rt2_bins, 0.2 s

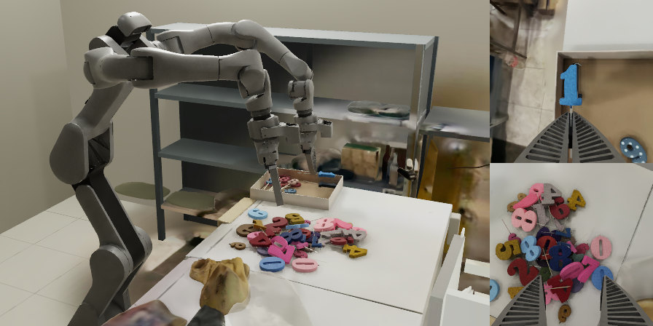R 599 -223 183, 21 4 -98, 33 -94 4, 88. L 579 319 60, 13 15 -98, 3 -99 -14, 2. Camera 1018 -1670 832, -32 88 -34, 94 34 0

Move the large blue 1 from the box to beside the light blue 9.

0 128 128 128 128 128 128 65 128 128 150 128 128 128 255
